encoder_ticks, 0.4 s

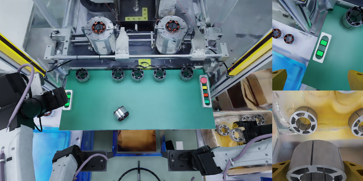R joints -70 119 57 -41 -4 14, 104 -473 147, 0 24 -97, -99 -10 -3, 60. L joints 24 55 48 -54 3 3, 219 321 375, 46 16 -87, 34 -94 1, 79. Camera 45 -3 944, 34 1 -94, -1 -100 -1
1249,3406,2699,1583,2001,2205,60,2318,2675,2594,1434,2078,2087,79

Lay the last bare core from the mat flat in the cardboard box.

1211,3424,2532,1747,2014,2195,20,2318,2675,2594,1434,2078,2087,80
